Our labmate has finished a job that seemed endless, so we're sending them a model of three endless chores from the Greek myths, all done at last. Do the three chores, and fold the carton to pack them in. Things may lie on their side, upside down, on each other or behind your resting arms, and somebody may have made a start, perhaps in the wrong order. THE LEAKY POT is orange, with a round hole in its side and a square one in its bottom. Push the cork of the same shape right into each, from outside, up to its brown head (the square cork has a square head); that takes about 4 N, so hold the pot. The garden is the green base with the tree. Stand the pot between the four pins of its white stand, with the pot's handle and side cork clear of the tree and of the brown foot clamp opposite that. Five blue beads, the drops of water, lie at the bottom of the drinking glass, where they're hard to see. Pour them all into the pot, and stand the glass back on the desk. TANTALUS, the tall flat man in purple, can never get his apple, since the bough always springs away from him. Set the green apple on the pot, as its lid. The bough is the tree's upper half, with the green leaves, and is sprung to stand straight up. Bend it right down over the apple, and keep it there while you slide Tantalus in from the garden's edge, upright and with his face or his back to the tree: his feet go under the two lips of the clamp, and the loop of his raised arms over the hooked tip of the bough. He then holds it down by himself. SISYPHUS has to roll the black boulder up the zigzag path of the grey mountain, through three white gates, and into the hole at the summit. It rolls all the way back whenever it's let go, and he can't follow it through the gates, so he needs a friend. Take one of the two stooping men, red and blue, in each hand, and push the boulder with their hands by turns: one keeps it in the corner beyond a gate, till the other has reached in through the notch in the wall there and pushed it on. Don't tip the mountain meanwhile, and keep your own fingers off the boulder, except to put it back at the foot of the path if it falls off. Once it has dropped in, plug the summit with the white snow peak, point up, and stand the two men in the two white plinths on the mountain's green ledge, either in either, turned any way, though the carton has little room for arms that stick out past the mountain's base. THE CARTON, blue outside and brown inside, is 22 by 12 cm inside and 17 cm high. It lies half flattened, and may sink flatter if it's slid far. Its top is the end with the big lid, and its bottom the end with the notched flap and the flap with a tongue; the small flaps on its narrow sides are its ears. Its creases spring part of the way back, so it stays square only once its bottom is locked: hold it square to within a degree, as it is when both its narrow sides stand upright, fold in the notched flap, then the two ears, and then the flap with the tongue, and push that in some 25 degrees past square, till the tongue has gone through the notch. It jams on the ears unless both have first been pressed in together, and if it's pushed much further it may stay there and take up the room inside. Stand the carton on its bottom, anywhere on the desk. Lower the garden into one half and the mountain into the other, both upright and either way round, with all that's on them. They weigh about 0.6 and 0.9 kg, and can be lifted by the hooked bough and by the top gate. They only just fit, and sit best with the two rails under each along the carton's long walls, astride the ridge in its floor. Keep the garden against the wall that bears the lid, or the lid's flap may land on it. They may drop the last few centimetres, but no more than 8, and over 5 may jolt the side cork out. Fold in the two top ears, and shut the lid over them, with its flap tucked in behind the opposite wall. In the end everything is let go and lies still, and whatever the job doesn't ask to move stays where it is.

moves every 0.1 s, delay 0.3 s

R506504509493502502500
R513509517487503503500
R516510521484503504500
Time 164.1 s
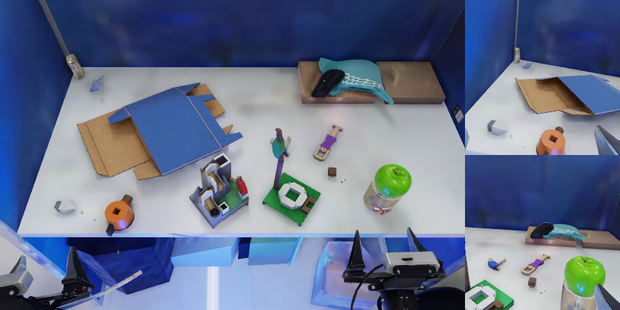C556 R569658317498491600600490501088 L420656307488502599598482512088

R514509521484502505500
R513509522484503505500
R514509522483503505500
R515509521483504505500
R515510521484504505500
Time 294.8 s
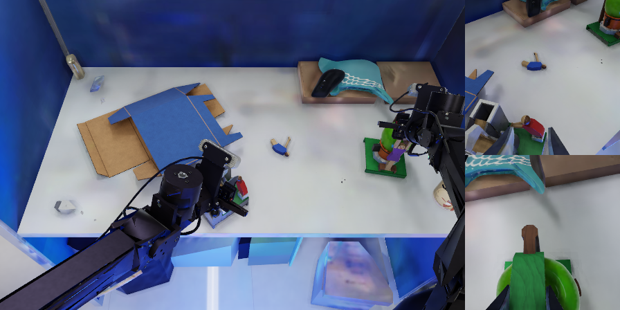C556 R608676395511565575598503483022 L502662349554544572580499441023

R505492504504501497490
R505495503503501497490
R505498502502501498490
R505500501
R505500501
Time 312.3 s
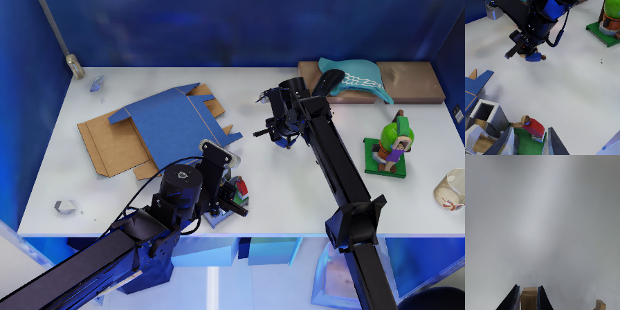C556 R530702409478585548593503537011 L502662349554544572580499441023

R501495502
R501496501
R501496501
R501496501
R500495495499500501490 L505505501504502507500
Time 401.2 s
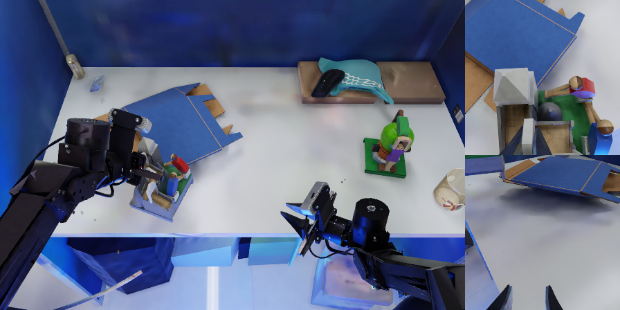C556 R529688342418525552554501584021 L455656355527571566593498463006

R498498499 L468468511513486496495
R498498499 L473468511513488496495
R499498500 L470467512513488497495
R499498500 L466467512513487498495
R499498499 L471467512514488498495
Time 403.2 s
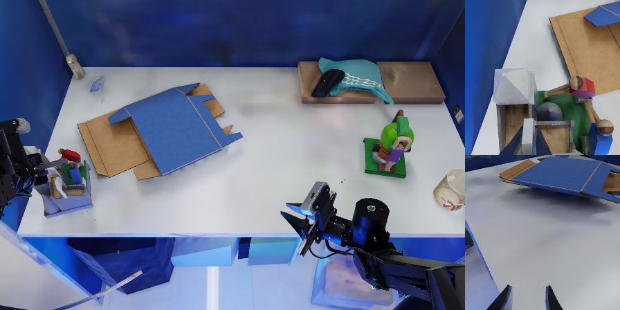C556 R529688342418525552554501584021 L395664357481570568596498528006

R498498499 L486492516513497504495
R499498500 L494493513512499503495
R499498500 L497491514512500503495
R499498499 L497484514511500503495
R498498499 L496479513511499503495
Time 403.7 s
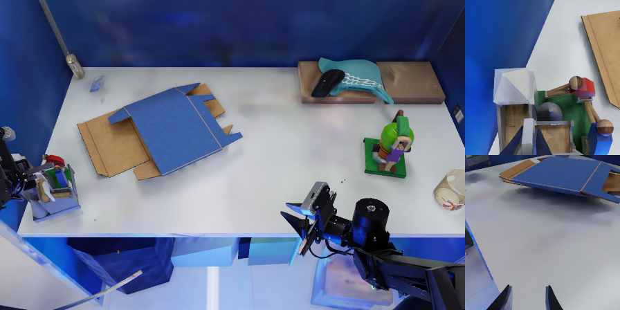C556 R529688342418525552554501584021 L386672358475570567593499536006

R498498500 L496477511510499503495
R499498500 L496480510509499503495
R499498500 L496482509508499503495
R498498499 L496484509507499503495
R498498499 L496484509507499503495
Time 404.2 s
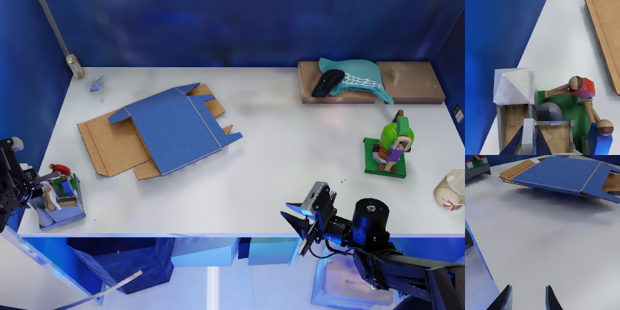C556 R529688342418525552554501584021 L387679357476572565593499536006

R499498500 L496486508507499502495
R499498500 L496488507506499502495
R499498499 L498490506505500502495
R499498499 L499493505504500501495
R498498499 L499495504503500501495
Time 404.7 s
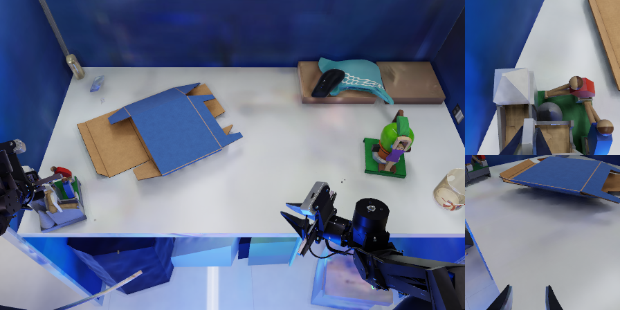C556 R529688342418525552554501584021 L387681356476573564593499536006

R498498499 L499496504
R499498500 L499496503
R499498500 L499495503
R498498499 L499495503
R498498499 L499495503
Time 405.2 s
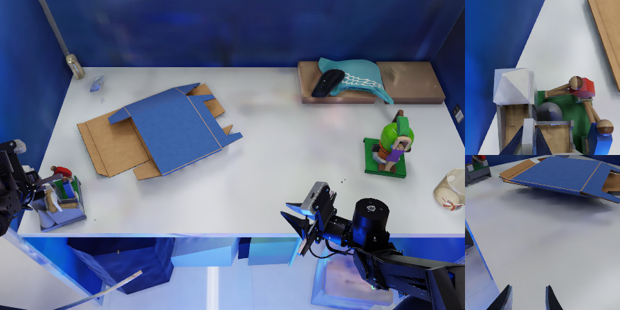C556 R529688342418525552554501584021 L387681357475572565593500536006

R499498500 L499495503
R499498500 L499495503
R499498500 L499495503
R499498499 L499495503
R498498499 L499495503
R498498500 L499496503
R499498500 L499496503
R499498500 L499496502
R498498499 L499496502
R498498499 L500496502
R499498500 L500496502
R499498500 L500496502
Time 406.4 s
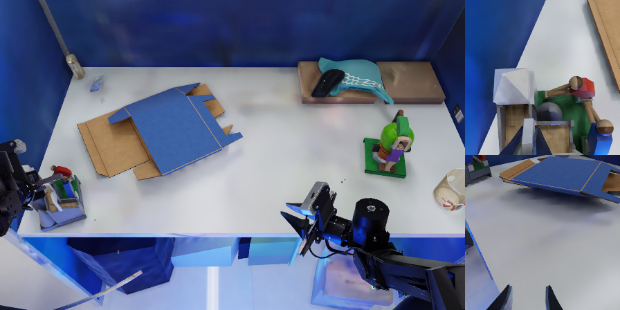C556 R529688342418525552554501584021 L387681357475571565593500536006

R499498499 L499496502
R498498499 L499496502
R498498499 L500496502
R499498500 L500496502
R499498500 L500496502
R498498499 L500496502
R498498499 L500496502
R499498500 L499496502
R499498500 L499496502
R499498500 L500496502501500500528
R498498499 L500496502501500500528
R498498499 L500500498499499501520
R499498500 L501510491495499500500
R499498500 L503499484494500500500
R498498499 L505487477493500500500
R498498499 L511484474495504501500
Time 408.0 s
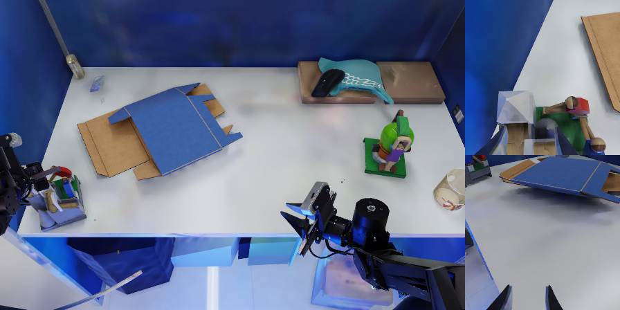C556 R529688342418525552554501584021 L386676360474566570593498536032

R499498500 L515489475496508503500
R499498500 L520505480496514505500
R499498499 L522516485497517506500
R498498499 L523519490499519507500
R498498499 L522516492500520507500
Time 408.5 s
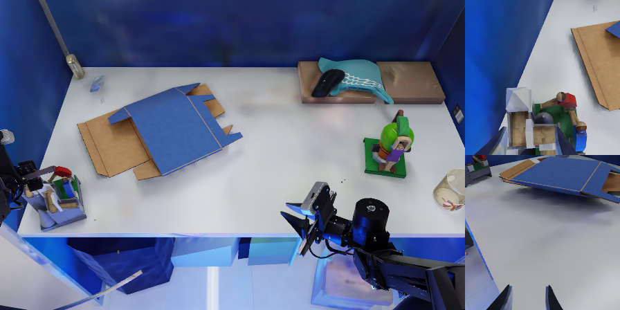C556 R529688342418525552554501584021 L390665354476563574595499531032

R499498500 L523515493501520508500
R499498500 L523516493501520508500
R498498499 L523517494501519508500
R499498499 L523517494501520507500
R499498500 L524519495501520507500
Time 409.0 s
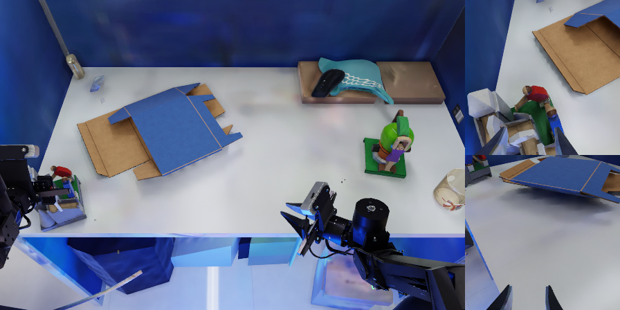C556 R529688342418525552554501584021 L400668353493555583600509503032

R499498500 L525520496502520508500
R498498499 L525523497502519508500
R499498499 L525526498501520507500
R499498500 L525529500501520507500
R498498500 L526531501502520507500
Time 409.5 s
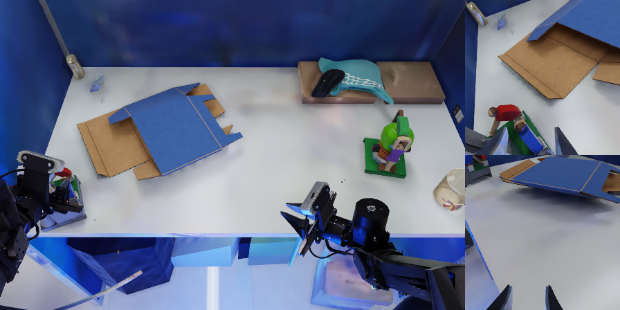C556 R529688342418525552554501584021 L410670353512546588595522476032

R498498499 L527532502502519508500
R499498499 L527532502502519508500
R499498500 L527532502502520507500
R499498500 L527533502502520507500
R498498499 L527532502502520507500
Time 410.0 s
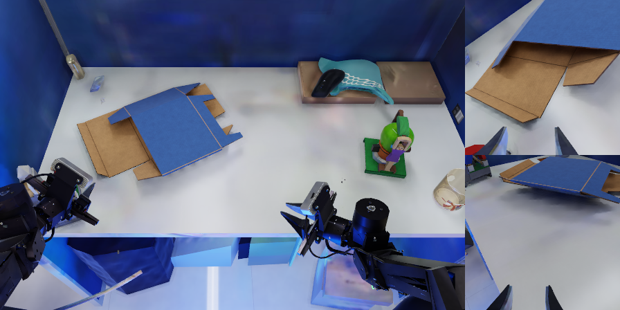C556 R529688342418525552554501584021 L421679357533541585580536452032

R498498499 L527530502503520508500
R499498500 L524528504502516506500
R499498500 L521525504500511504500
R499498499 L517522503498508503500
R498498499 L513519500497506502500
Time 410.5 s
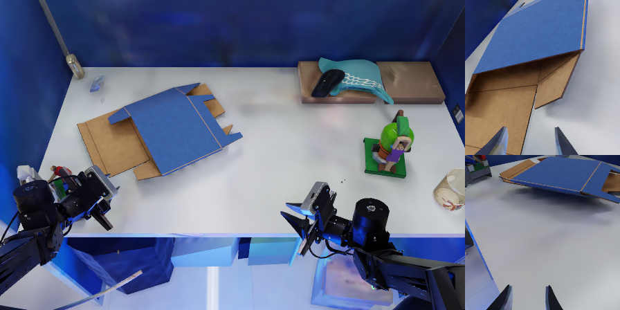C556 R529688342418525552554501584021 L433689362552537576559549436032

R498498500 L510518499496504501500
R499498500 L508517500495502501500
R499498500 L507516500495501501500
R498498499 L506516499494500501500
R498498499 L504517499494500501500
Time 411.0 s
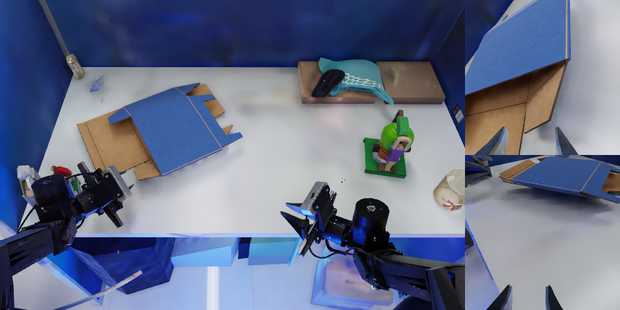C556 R529688342418525552554501584021 L439693366558536573550554433032

R499498500 L504517500494500500500
R499498500 L504518500494499500500
R499498499 L503516497494499501500
R498498499 L501514495493499501500
R498498499 L499514495493499501500
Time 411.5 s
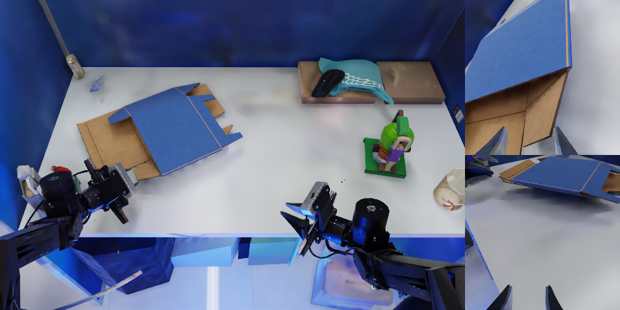C556 R529688342418525552554501584021 L442694369559536572549555432032

R499498500 L499514494493500500500
R499498500 L499515493493500500500
R499498500 L500515493493500500500
R499498499 L501515493493500500500
R498498499 L501515492493500500500
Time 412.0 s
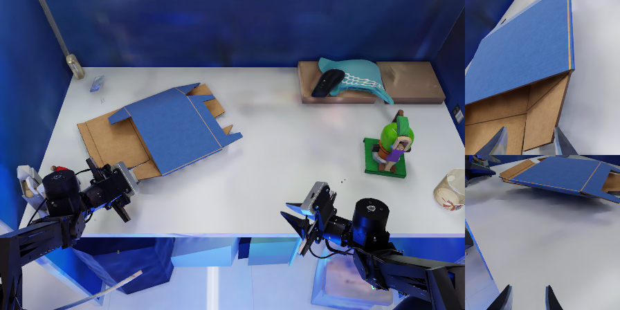C556 R529688342418525552554501584021 L442694370559536572549555433032

R498498499 L500515493493500501500
R499498500 L500515493493500501500
R499498500 L500515493493500501500
R498498499 L500515493494500501500
R498498499 L500515493494500501500
R499498500 L500515493494500501500
R499498500 L500515493494500501500
R499498499 L500515493494500501500
R498498499 L500515493494500501500
R498498500 L500513494494500500500
R499498500 L499508496496500500500
R499498500 L499504498
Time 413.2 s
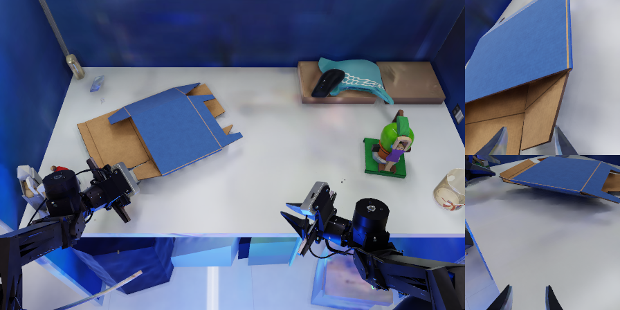C556 R529688342418525552554501584021 L442694369559536572550554432032

R498498499 L500503498
R498498499 L500503498
R499498500 L500502499
R499498500 L500502499
R499498499 L500503499
R499498499 L504507502
R498498499 L508511506
R498498500 L513510512
R499498500 L514508516
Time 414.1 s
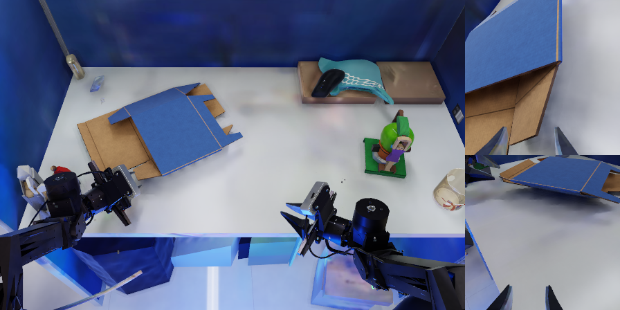C556 R529688342418525552554501584021 L442698368559540570549551430032

R499498500 L514508518
R498498500 L514509518
R498498499 L513508517
R499498500 L513507516
R499498500 L510506513
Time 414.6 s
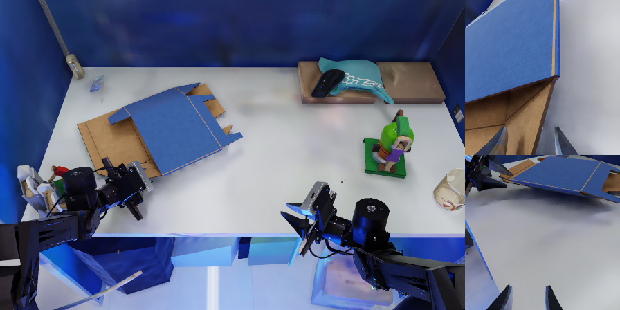C556 R529688342418525552554501584021 L449703374559540570549551429032

R498498499 L508505511
R498498499 L507504510
R499498500 L508504510
R499498500 L505503506
R499498500 L501502503
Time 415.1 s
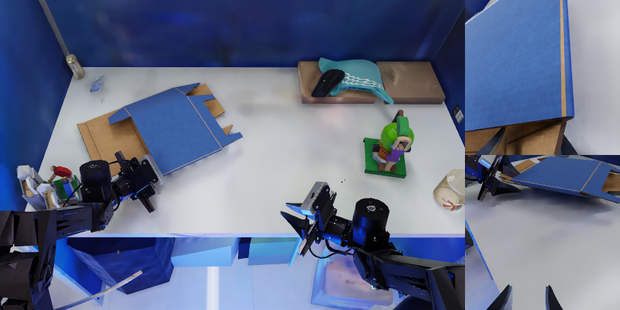C556 R529688342418525552554501584021 L454706381559540570549551429032

R498498499 L499498503503500502468
R498498499 L498496504505502505468
R499498500 L498494504507503507482
R499498500 L498503497502503507492
R499498499 L497501499501503507494
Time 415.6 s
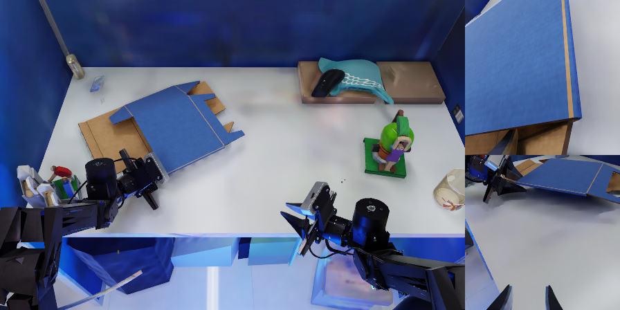C556 R529688342418525552554501584021 L455705384559539571547555431013

R498498499 L497498501501503506494
R498498499 L496494504498502503494
R499498500 L496491506495502500495
R499498500 L495492505489501496496
R498498499 L496494504485501493500
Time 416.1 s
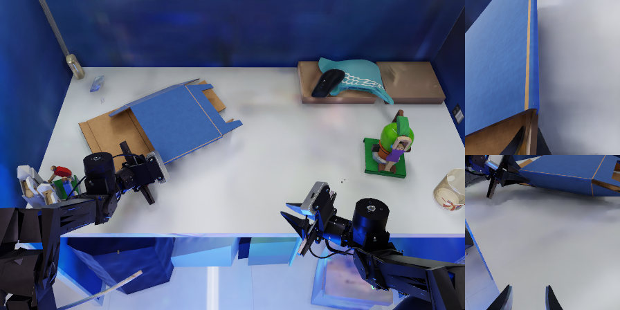C556 R529688342418525552554501584021 L455703386558539572538565434005

R499498500 L496497503482500491500
R499498500 L497500502480500490500
R498498499 L497502501479500490498
R498498499 L497502500479500490498
R499498500 L497503501479500490498
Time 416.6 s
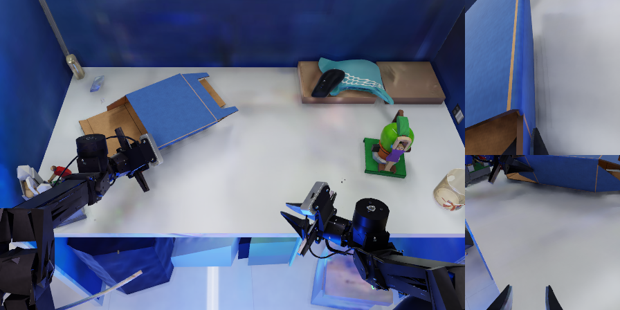C556 R529688342418525552554501584021 L453697391562544565541553426003

R499498500 L497504501479500490498
R498498499 L497505500480500491498
R499498499 L498504499482500492498
R499498500 L499504497484500493498
R498498500 L499504497484500493498
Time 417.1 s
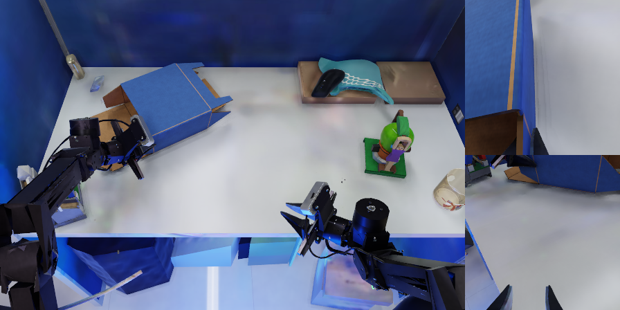C556 R529688342418525552554501584021 L451696394568549554546528416002

R498498499 L498504498483500492498
R499498500 L498504497484500493498
R499498500 L500504494489500495498
R499498499 L501504493492500497498
R498498499 L501504493494500498498
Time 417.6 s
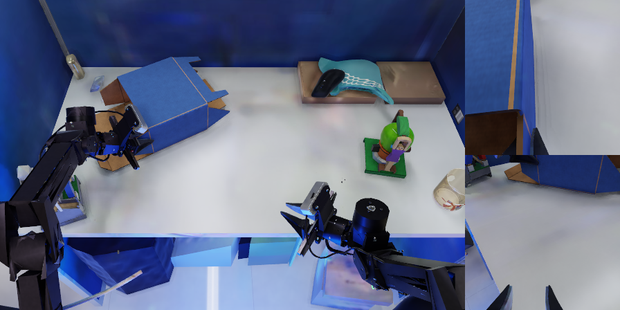C556 R529688342418525552554501584021 L449695397573551545548509413002

R499498500 L501504493494500498498
R499498500 L501504494495500498498
R498498499 L501503494495500498498
R498498499 L501503494495500498498
R499498500 L501503494495500498498
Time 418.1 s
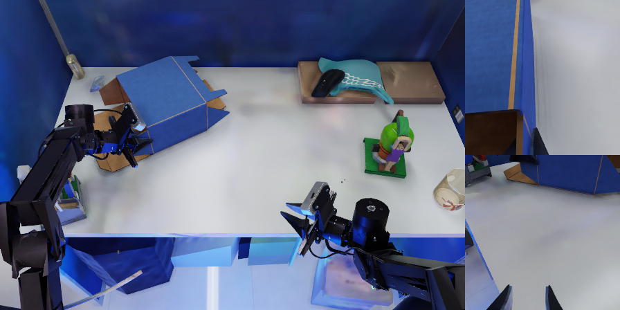C556 R529688342418525552554501584021 L449696397574551543548504412002

R499498500 L501503494495500498498
R499498499 L501504494495500498498
R498498499 L501503495496500498498
R498498499 L501502497
R499498500 L501502497
R499498500 L501502497
R498498499 L501502497
R499498499 L500502498
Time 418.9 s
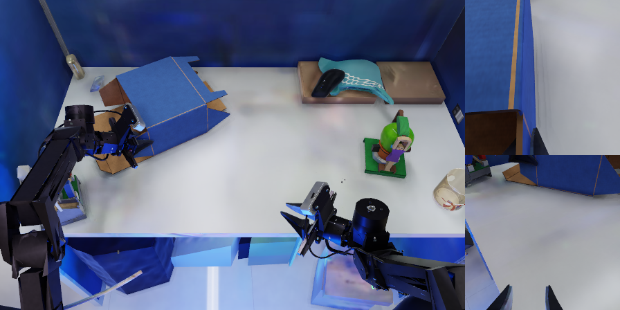C556 R529688342418525552554501584021 L449696396575552542548502412002

R499498500 L500502498
R498498499
R498498499
R499498500
R499498500
R498498499
R498498499
R499498500
R499498500
R494489505499497498479 L500500489500503500498
R488480510498495496479 L500500479500507500498
R486476513497495494492 L500498473501509501498
R486480511496495494500 L501498471501510500498
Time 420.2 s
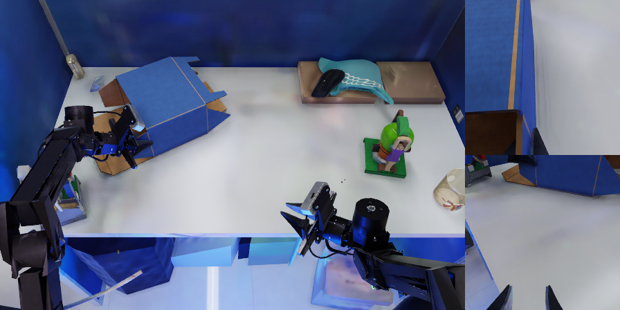C556 R529687343418525552554501584015 L449696395576551541548500412002

R486482512495495494500 L501498471501510500498
R484482513496495494500 L501498471501510500498
R481487515496496494500 L501498471501510500498
R479493516496496494500 L501498470502510500498
R477498517497497495500 L501498470502510500498
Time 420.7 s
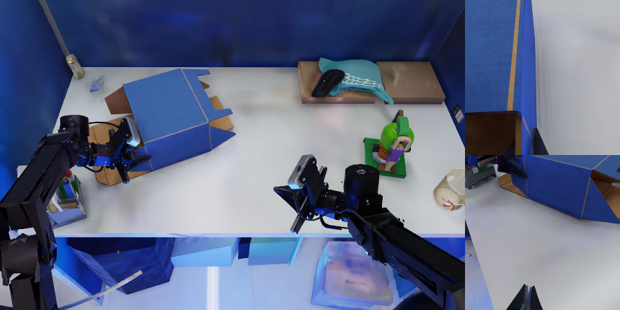C556 R523676350417534545548499588000 L449697383580551531536498407002

R477500518497497496500 L501498471502510501498
R476501518498497497500 L502498472502510501498
R476500519498498497500 L502498471502510501498
R476500519499498498500 L501498471502511501498
R476500519499498498500 L501498471502511501498
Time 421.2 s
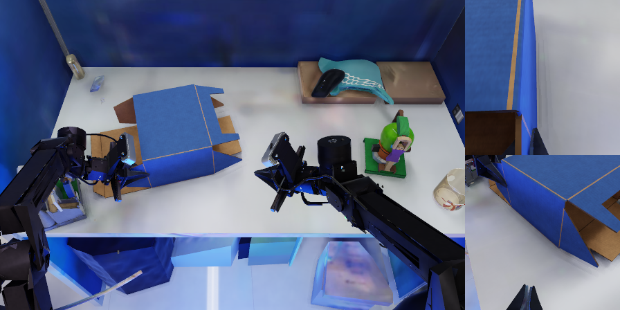C556 R512674358419543539543500590000 L450697370584551519523498403002

R476501519498497498500 L501499473502510501498
R475500518498497497500 L501499475502510501498
R477500516498498497500 L501499478503509501498
R480500513499498498500 L501499481503507501498
R485500511 L500499485503506501498
